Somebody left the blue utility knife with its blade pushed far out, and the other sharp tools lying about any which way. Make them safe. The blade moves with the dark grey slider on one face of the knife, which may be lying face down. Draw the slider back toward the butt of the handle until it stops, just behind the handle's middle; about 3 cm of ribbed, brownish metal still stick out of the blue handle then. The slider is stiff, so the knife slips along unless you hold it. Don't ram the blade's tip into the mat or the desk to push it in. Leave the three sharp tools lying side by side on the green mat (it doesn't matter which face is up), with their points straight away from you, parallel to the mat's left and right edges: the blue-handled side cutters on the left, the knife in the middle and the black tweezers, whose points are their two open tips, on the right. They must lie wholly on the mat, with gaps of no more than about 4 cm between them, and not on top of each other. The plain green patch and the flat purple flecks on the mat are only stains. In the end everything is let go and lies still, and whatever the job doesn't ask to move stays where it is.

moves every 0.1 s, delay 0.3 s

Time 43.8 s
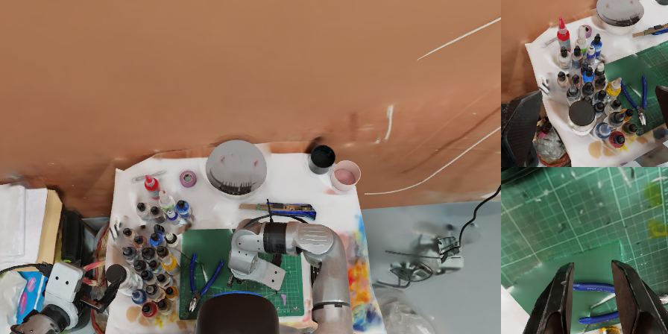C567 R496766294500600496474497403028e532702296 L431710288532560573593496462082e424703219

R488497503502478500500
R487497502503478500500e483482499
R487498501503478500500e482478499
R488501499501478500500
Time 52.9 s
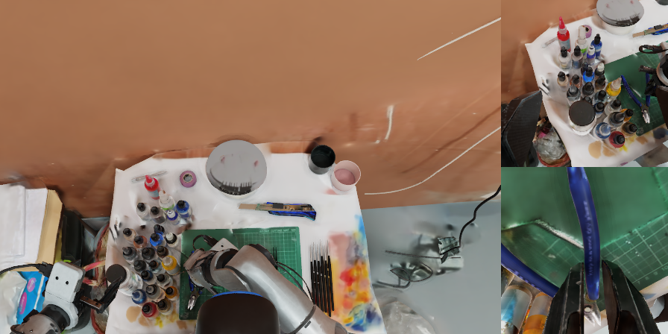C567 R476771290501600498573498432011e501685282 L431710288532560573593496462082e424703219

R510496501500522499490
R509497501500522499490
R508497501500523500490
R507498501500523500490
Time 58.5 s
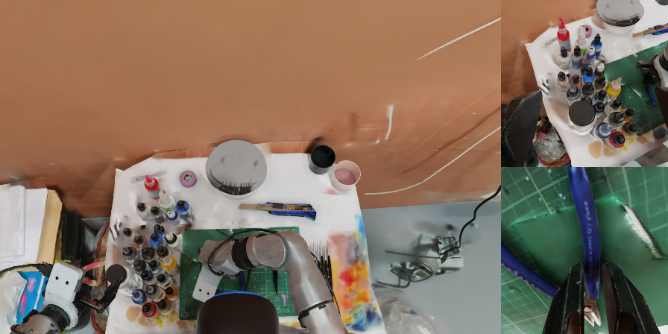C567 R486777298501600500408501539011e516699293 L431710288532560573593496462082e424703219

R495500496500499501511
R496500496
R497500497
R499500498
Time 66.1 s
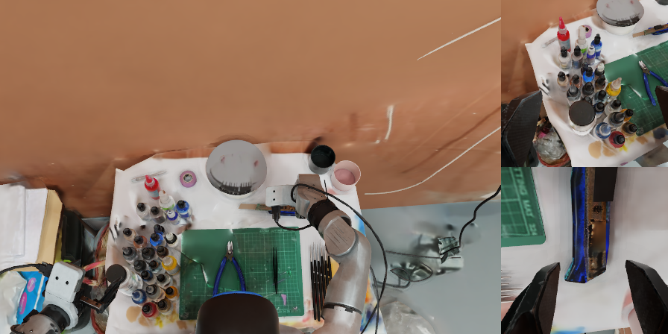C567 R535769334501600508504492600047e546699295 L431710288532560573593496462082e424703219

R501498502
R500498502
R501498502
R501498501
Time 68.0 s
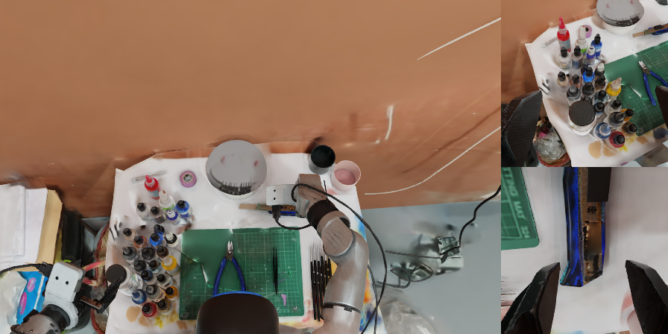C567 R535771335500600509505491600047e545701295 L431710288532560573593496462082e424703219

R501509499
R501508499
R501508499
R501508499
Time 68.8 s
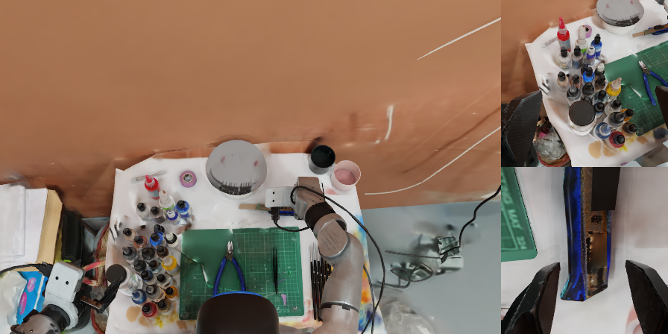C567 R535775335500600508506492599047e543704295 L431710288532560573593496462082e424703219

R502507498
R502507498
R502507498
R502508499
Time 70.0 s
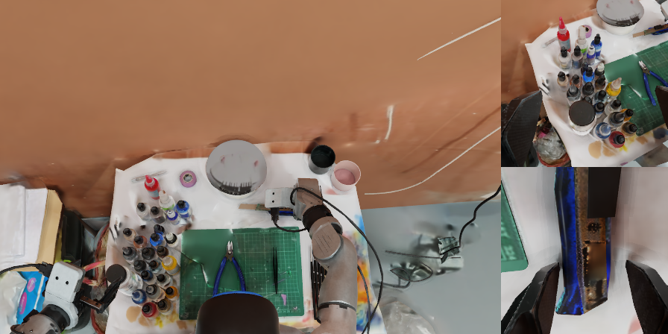C567 R535778336499600510506491599047e541708295 L431710288532560573593496462082e424703219

R499501499500499500460
R500501499500500500460
R500501499500500500466
R500501499500500499466
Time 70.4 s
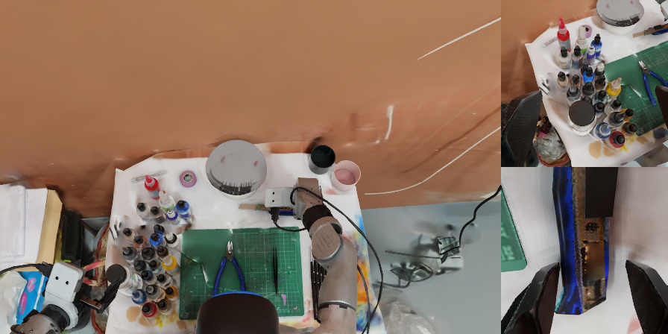C567 R535778336499600509506491599035e541708295 L431710288532560573593496462082e424703219

R500501499500500499466
R500497499
R500493499
R500484495
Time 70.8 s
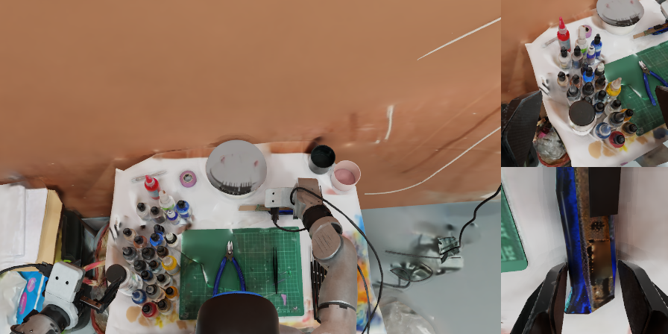C567 R535778336500600509506491599035e542707295 L431710288532560573593496462082e424703219

R501477492
R500484492
R495495493
R496499499
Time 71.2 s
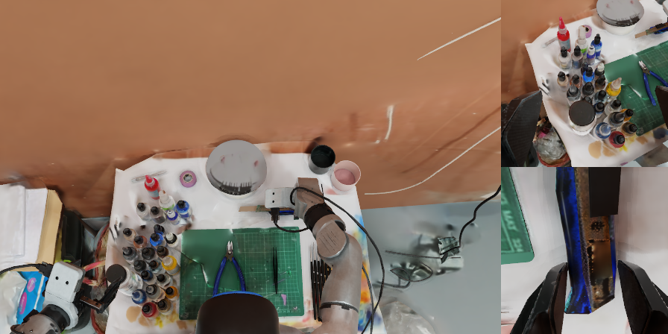C567 R536773335501599510506490599035e544704295 L431710288532560573593496462082e424703219

R498498501
R499497502
R499497502
R498498502
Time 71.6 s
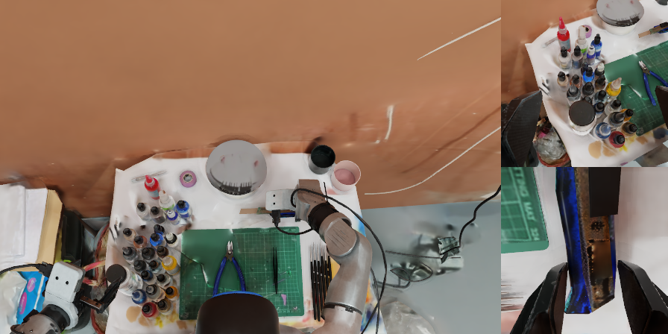C567 R536772333501600509505491599035e547700295 L431710288532560573593496462082e424703219

R499498502
R500499501
hold
hold
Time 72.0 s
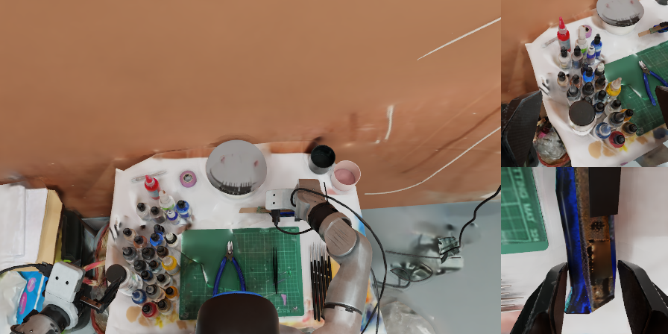C567 R535771333500600509506491599035e548699295 L431710288532559574593497462082e424704220

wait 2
R500495496 L499500503502500502500
R500491492 L498500506503500503500
R499488489 L497501508504499504500
R497491488 L497501507504499504500
R493491489498500503490 L498501508504500505500e501500498
R490491489497500505490 L497501509505499506500e501500498
R489490490497501506490 L498500509505500506500
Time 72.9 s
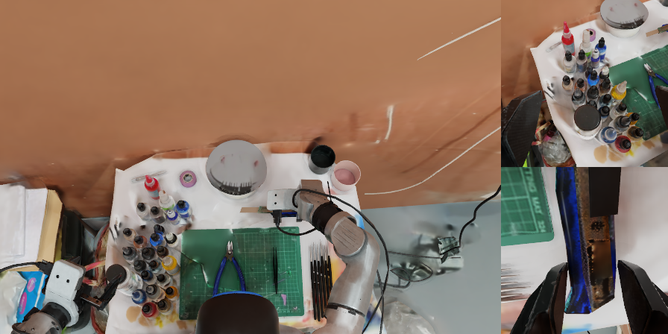C567 R536767331501599510506490599035e550696294 L431710290530557576593501463082e424704220

R488490490497501506490 L498500509505500505500
R488489490497502506490 L498500510505500506500
R487489490497501506490 L496501510506499506500
R490493493497501504490 L498501507504499504500
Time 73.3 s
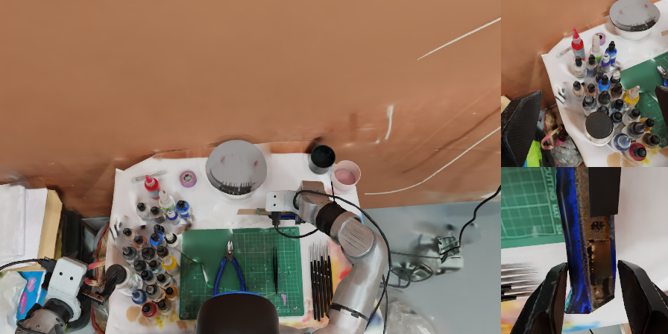C567 R533763328495600507509493599035e553692293 L430710294525555580593510464082e424705220

R489494494497501505490 L498500508504499505495
R487493494497502507490 L497500510505499506495
R483491494497502509490 L497499512507500507500
R483490494496502509490 L497500512507500507500
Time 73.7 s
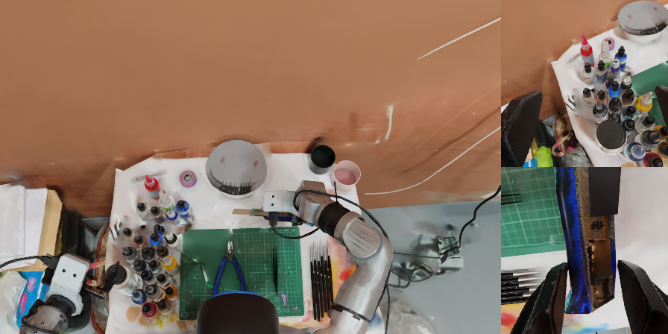C567 R530760326489599505511497599035e554690293 L428710297521552583592517466079e424707220

R483490494496502509490 L497500511507499508500
R483490493496502509490 L497499511507499508500
R483490493496503509490 L498499512507499508500
R483490493496502510490 L498498512507500508500
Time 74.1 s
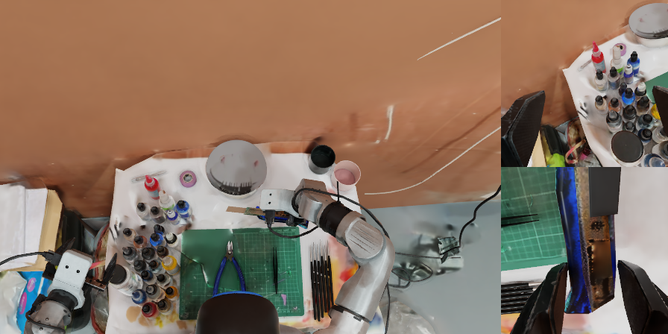C567 R526757324481598502514501599035e554690292 L427710300517547586591526468078e424709221

R483490493496502510490 L498499512507500508500
R484491494496502509490 L498498511507499507500
R483491493496502509490 L499498511507499507500
R483491493496502510490 L500497511507499508500
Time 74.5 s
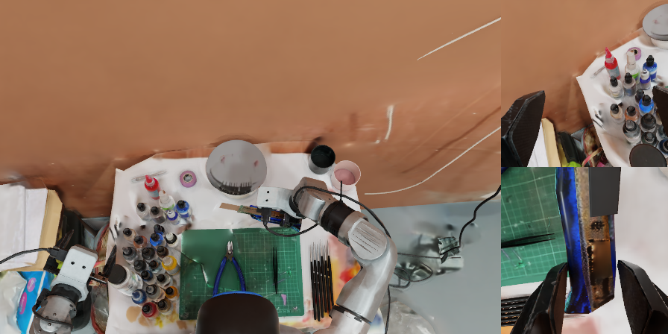C567 R521754322472596499518507598035e555689292 L426710304512542590589536471078e424711222

R483490492496502510490 L500497512508500508500
R483490492496503510490 L501497512508500508500
R486493492496502509490e504507498 L501497510507500507500e499498500
R486493492495502509490e505508498 L501496510507499508495e499496500
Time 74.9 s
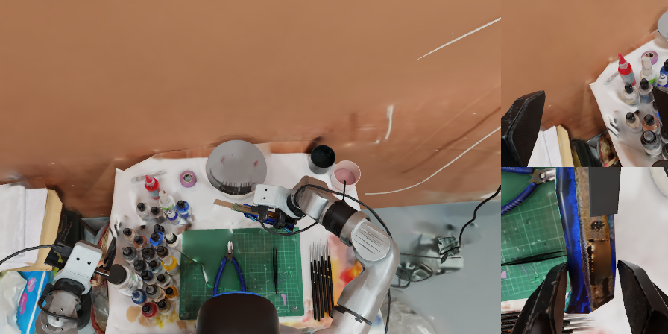C567 R516751320462593496520512597035e556689291 L425709308508536593586546475078e424712223

R484491493496502510490 L502495511508500509495
R484489494496503511490 L502494512509500509500
R483490492495503512490 L504494513509500509500
R483490491495503512490 L505493513509500510500
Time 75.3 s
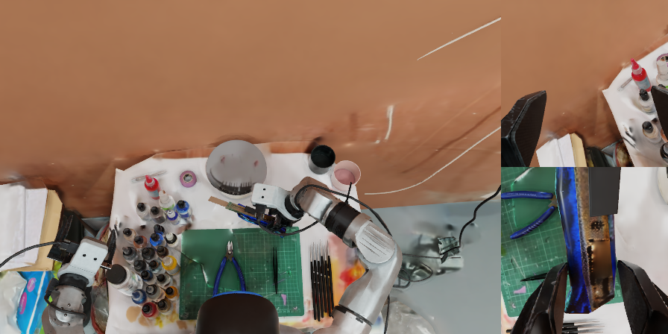C567 R512748318454588493522519596035e558690291 L425709311503529596582555481074e424712224

R482489491495503512490 L505493513510500511500
R482489490495503513490 L506492512510500511500
R484490491495502512490 L506492511509500509500
R485490491495503513490 L507492511510500509500
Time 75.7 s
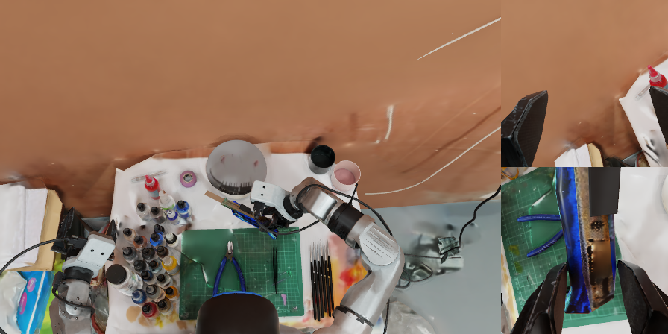C567 R508745316443582492525527593035e559691290 L425707316500520598575565487073e423713226

R484489491495503514490 L508491512511500511500
R483488491495504515490 L509490513511499512500e495492510
R486490493497502511490 L507492508508500508500e496491507
R487490493496502511490 L508492507508500508494
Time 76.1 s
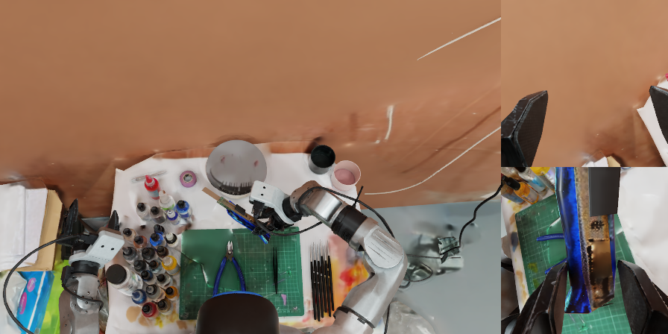C567 R504742314433573490525536590035e561692289 L427705320497509600567574495073e422713228

R487490491495503513490 L509490508510500509494
R486489490494504515490 L512488511512500512500
R488490493497502512490 L508491507509500508500
R489489493497502512490 L509492506508501508500
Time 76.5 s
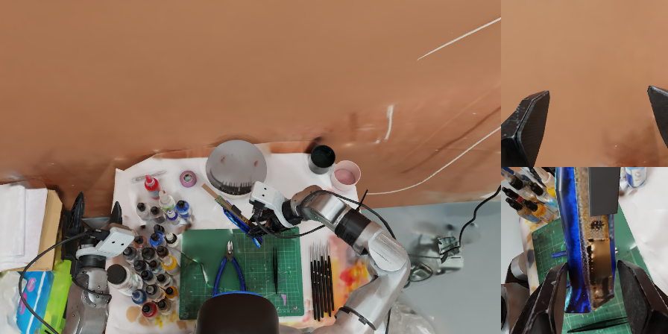C567 R500739311423563490525545586035e563695288 L430703324496498600557582504068e421710231

R490490493496503513490 L511490506509502509500
R489489491495503515490 L515487508511503511500
R490490493497502512490 L512490505509502508500
R491490493497502511490 L512491504508503508500
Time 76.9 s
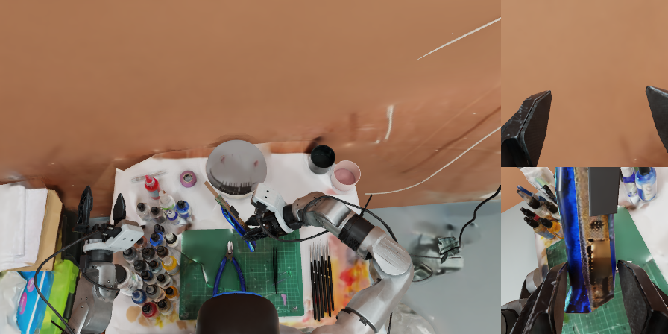C567 R498738309416553490523552582035e565697286 L433701326497489599548587511068e419709235

R492491493496503512490 L514491504509504509500
R492491492495503514490e506518491 L518488505510505510500
R492491493497503512490e505517492 L515490503508504508500
R493489494498503512490 L515492502508504508494
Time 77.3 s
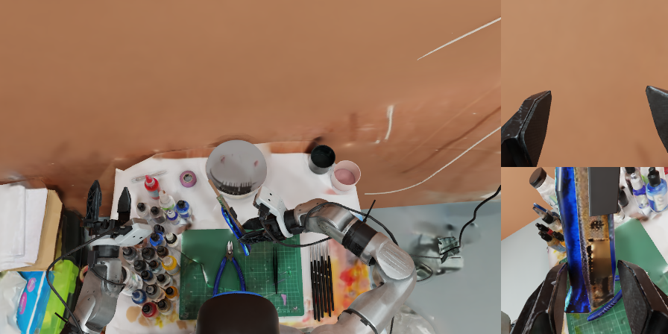C567 R496736307411544491520557579035e567700284 L436699328501482598541590516068e419708238

R493490492498502512490 L516491502508505509494
R494490492496503514490 L519490502509507510500e499489511
R494490493497503513490 L516491501508506509500
R495490493497503513490 L517492500507507508500
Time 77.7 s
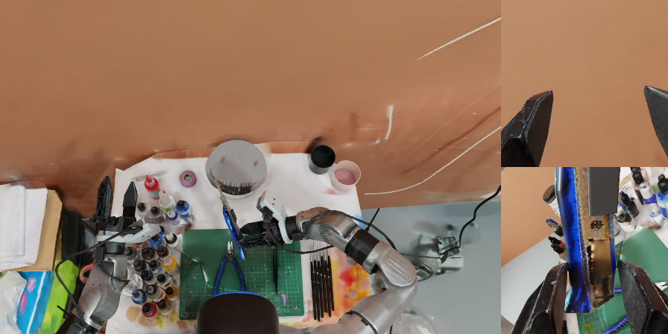C567 R494735305406533494517563575035e569704281 L441697330508475596532592522063e418706242

R496491492496503514490 L518492499508507509500
R497491491495503515490 L520492499508508510500
R497491492497502513490e502517488 L516494499506507508500
R497490492497502513490e501519487 L516495498505508508500
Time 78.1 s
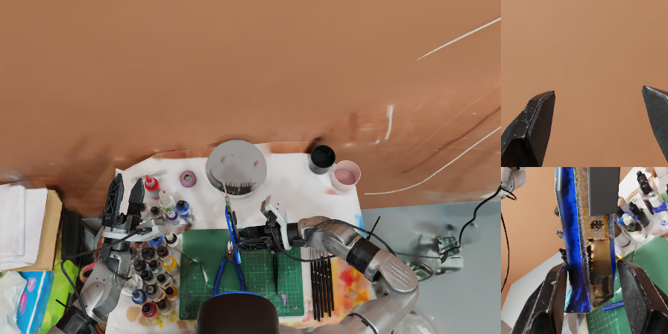C567 R494734304402521497513569571035e570708278 L447696330518470593524594526063e418703245

R497491491497502513490 L518495497506509508500
R498492491497503514490 L520494497507510509500
R497492492498502512490 L516495497506508507500
R498492492498502512490 L515497496505508508495
